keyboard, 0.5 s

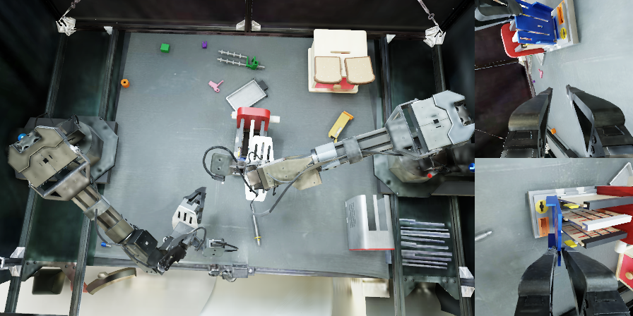R 45 911 228, -7 94 35, 14 -34 93, 4. L -95 921 155, 42 47 78, -18 88 -44, 16. Camera 1035, -1 97 26, 100 1 0

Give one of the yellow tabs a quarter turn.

R> f4 w2 x4
